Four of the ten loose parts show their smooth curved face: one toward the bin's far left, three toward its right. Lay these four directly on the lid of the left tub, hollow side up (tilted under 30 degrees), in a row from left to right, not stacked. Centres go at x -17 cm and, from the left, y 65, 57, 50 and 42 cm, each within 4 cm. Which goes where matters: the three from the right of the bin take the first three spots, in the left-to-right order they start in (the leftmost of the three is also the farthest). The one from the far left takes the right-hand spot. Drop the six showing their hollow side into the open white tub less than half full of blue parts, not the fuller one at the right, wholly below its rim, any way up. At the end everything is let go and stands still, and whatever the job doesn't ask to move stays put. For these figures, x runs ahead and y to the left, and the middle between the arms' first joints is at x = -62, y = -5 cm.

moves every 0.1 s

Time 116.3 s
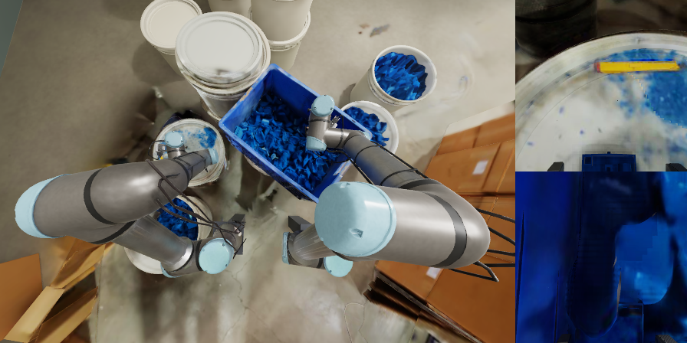C582 R579695341525595517443528423063 L370721306453588497494500600074

R502509499
R501507499
R501506499
R500504499
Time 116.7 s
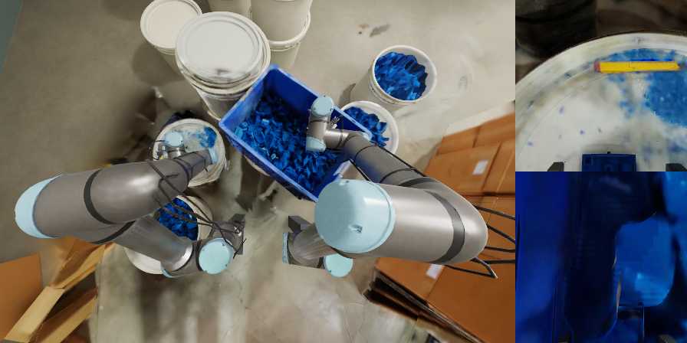C582 R580696341525595517443528423063 L370721306453588497494500600074

R500503499
R500503499
R500503499
R500503499
R500502499
hold
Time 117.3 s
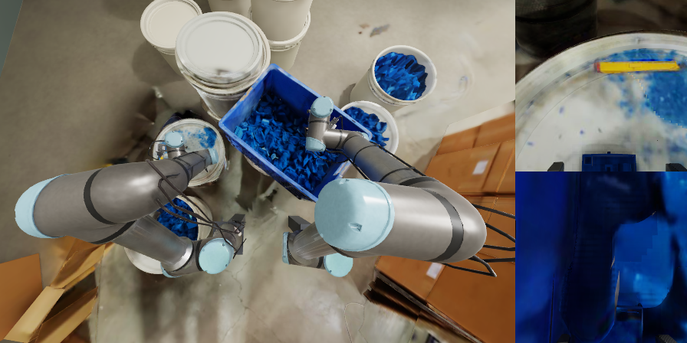C582 R580697340525596516443528423063 L370721306453588497494500600074

hold
R500499500500500500471
R500499500500500500471
R500499500500500500471
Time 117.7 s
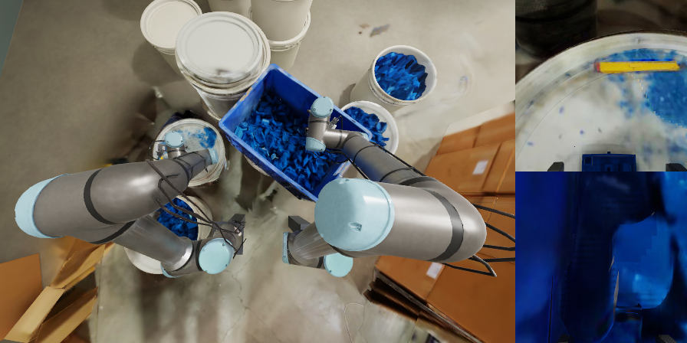C582 R580697340525596516443528423056 L370721306453588497494500600074

R500498500
R500498500500500500486
R500498500500500500486
R500496500500500500486
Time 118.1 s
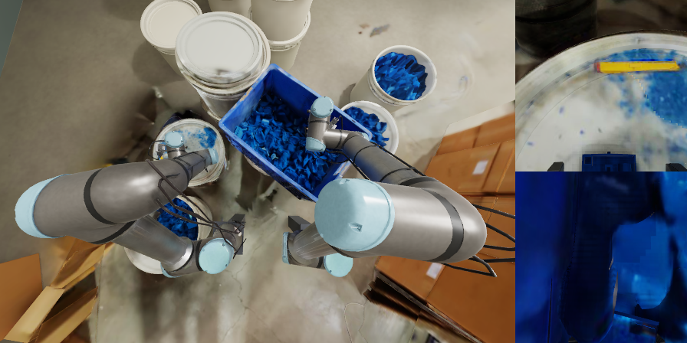C582 R580697340524596516443528423049 L370721306453588497494500600074

R499495500
R499495500
R499496501
R500498501
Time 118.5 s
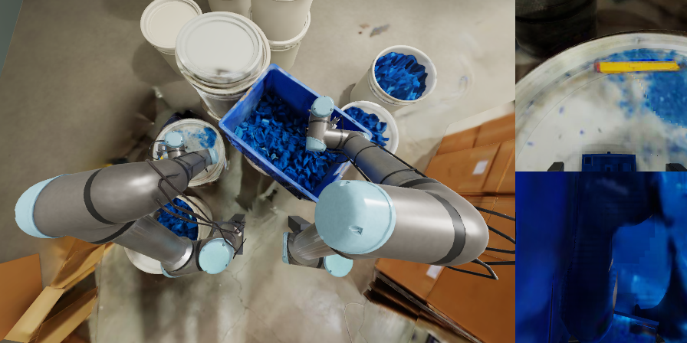C582 R580696340524596516443528423049 L370721306453588497494500600074

hold
hold
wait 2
R498492500 L502494499500500498511
R497486499 L504488498500501497511
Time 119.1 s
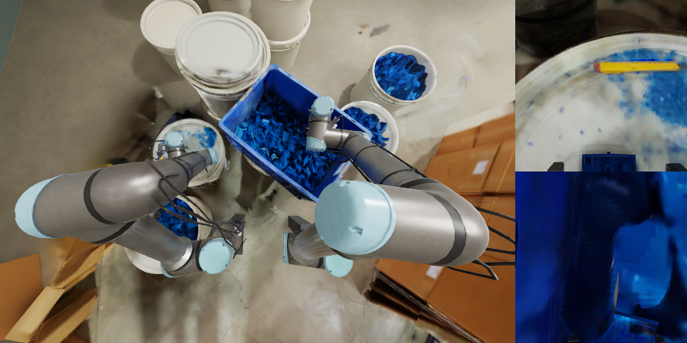C582 R580696340524596516443528423049 L370721306453588497494500600074

R493466497 L509470496498502491511
R490448494 L514454494497503487511
R486426491 L521433491496504481505
R483409488 L525417490495505476500
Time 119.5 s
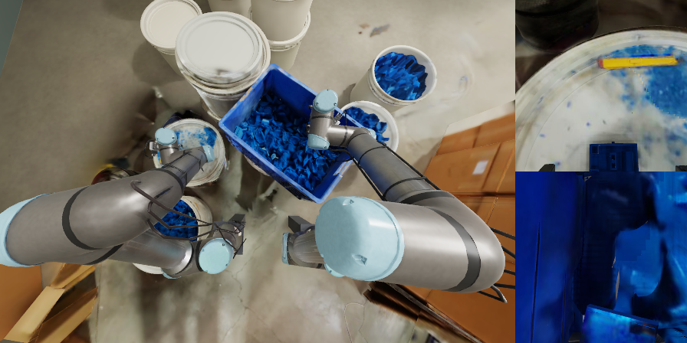C582 R577684339524596516443528423049 L373711304462592496496502600085

R476399484499503504490 L529405489494506473500
R470394481498506508490 L531397487494506471500
R459401476496512517490 L533393487494506470500
R450409473495517525490 L534391486494506469500
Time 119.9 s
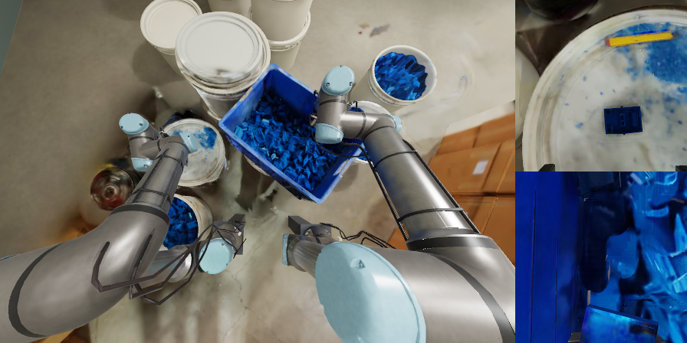C582 R571660335519597514438523425049 L380688302484598493502508600085

R442427470493522533490 L538392489494507468500
R438441469492526538490 L542393491493507467500
R435455469490529542490 L550398497493507465500
R434465470490530545490 L556403503493507464500
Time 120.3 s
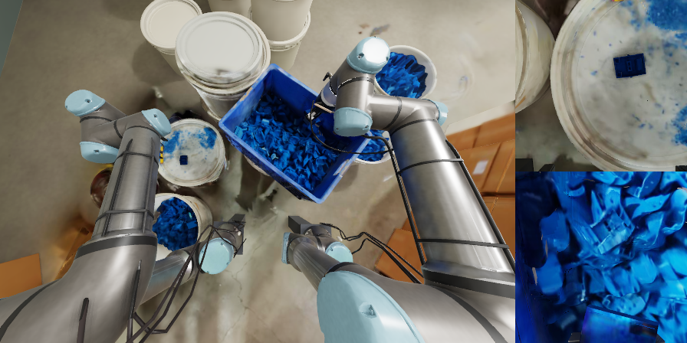C582 R556645328491599507421497439049 L389664300510599487511512599085

R433471471489531546490 L565412511492508462500
R433473472489531547490 L571420518492508461500
R434476471489531547490 L578432525492508461500
R434476472489532548490 L583440531492508461500
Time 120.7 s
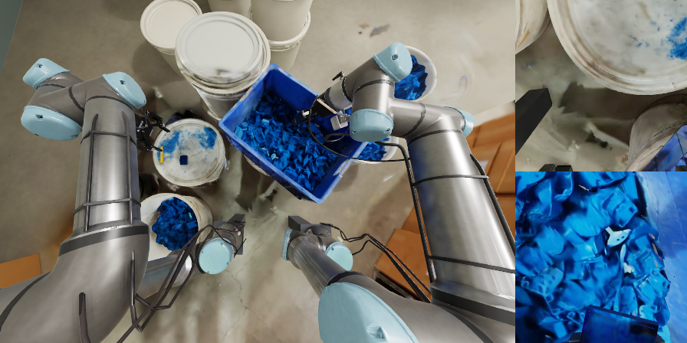C582 R540638321456589506416461462049 L406644304539589479522513597085

R435476472489532548490 L587447536491508461500
R435476473489532548490 L589452539491508461500
R436476473489531548490 L590455541491508460500
R436476473489531548490 L591456542491508460500
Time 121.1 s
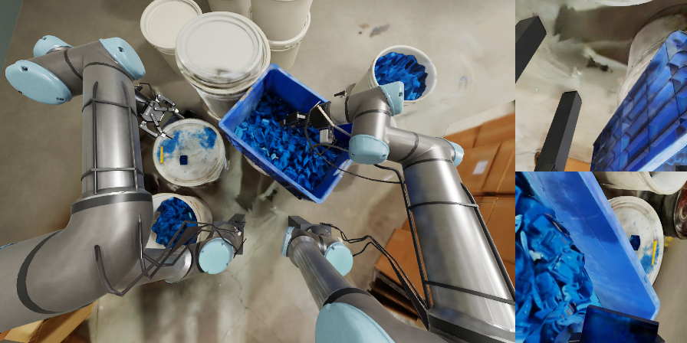C582 R526633316430570513429431485049 L424634311561573470531512594085

R441477475490529545490 L592458541491508461500
R445479476491527541490 L593459540492507461500
R457483480493521533490 L596462535492507463500
R467487482494516526490 L600466530492506465500
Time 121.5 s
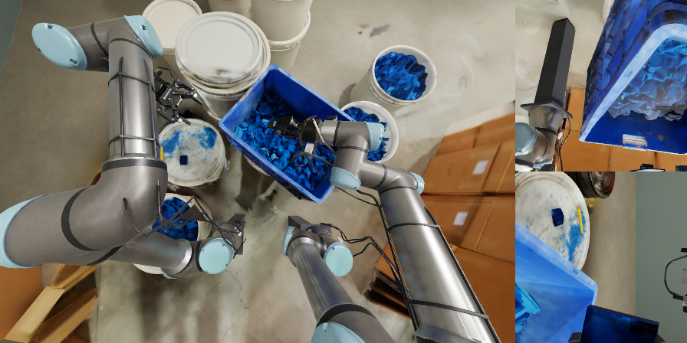C582 R512628311414543529457410506049 L446624321579547461541507591085

R478491486496509517490 L604476514493505471500
R486495490497505510490 L607486500494504476500
R492499494498502505490 L600497485496503484500
R496500497499501503490 L592507474497502490500
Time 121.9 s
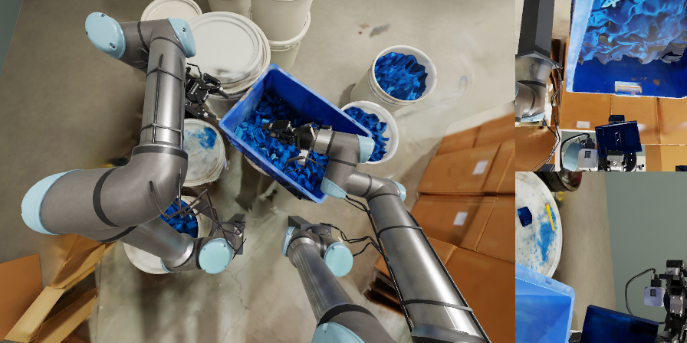C582 R507626308412532535470405511049 L474619323586524455546501589085

R498501498 L572508473499501495500
R499502499 L555508476
R499502499 L536506483
L521503489
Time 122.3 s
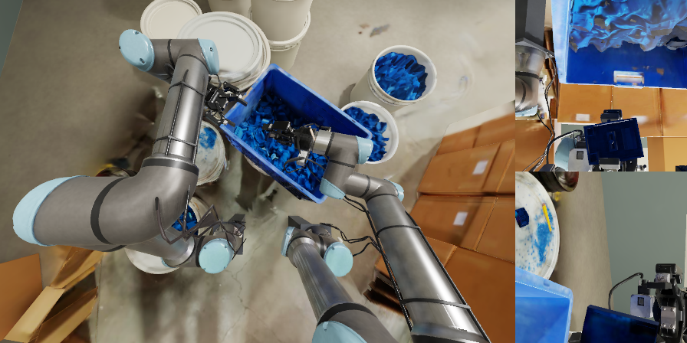C582 R507626308411531535471405511049 L488621318586521454547500588085

L512502494
L506500497
L503500498
L502499499
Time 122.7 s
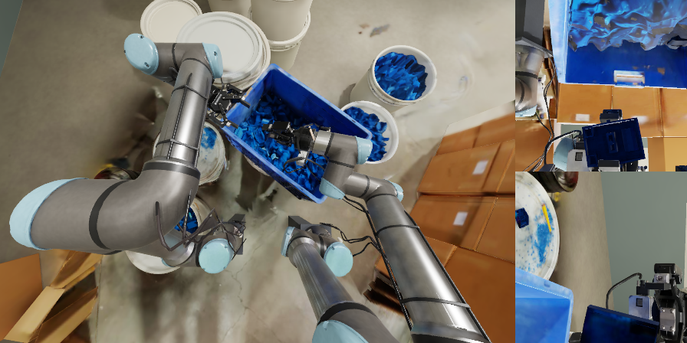C582 R507626308411531535472405512049 L490621317586521454547500588085

hold
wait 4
L505502498497499501500
L510503495495499502500
L520506491491498504500
